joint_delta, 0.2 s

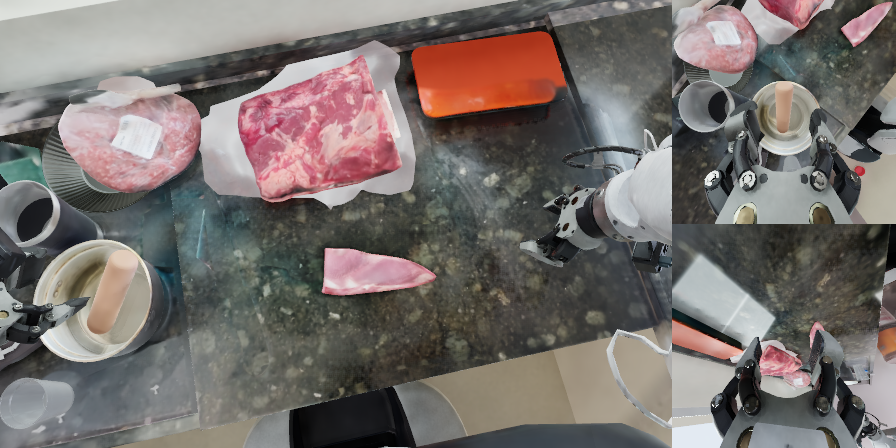R joints -117 95 60 -120 -164 32 24, 332 -333 139, 12 18 -98, -81 58 1, 69. L joints 98 -27 -114 -114 8 -40 -65, 382 327 208, 41 -55 -73, -79 -61 1, 67. Camera 212 1 845, 26 -6 -96, -21 -98 0

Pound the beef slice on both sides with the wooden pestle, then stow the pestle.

R500500500500500500500499 L531532418492422508450501
